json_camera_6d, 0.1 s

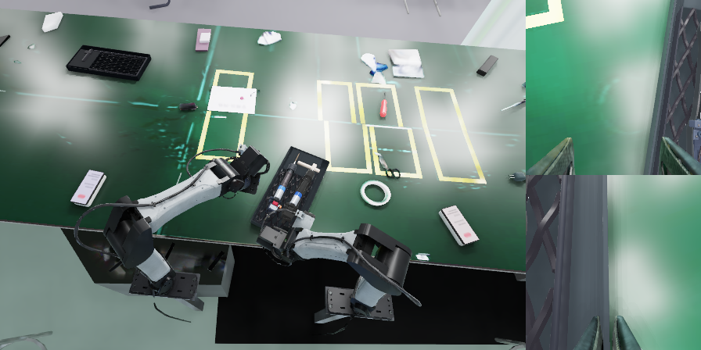R 125 198 991, 27 -13 95, 90 38 -20, 9. L -54 15 932, 11 0 99, 96 25 -10, 49. Camera 973, 3 -51 -86
{"right": {"position": [0.125, 0.198, 0.991], "rotation": [0.332, -0.917, -0.223, 0.904, 0.377, -0.204], "gripper": 0.009}, "left": {"position": [-0.054, 0.015, 0.932], "rotation": [0.245, -0.969, -0.024, 0.964, 0.246, -0.103], "gripper": 0.049}}

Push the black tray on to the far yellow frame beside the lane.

{"right": {"position": [0.125, 0.197, 0.990], "rotation": [0.340, -0.914, -0.223, 0.900, 0.385, -0.205], "gripper": 0.000}, "left": {"position": [-0.054, 0.015, 0.932], "rotation": [0.245, -0.969, -0.024, 0.964, 0.246, -0.103], "gripper": 0.050}}
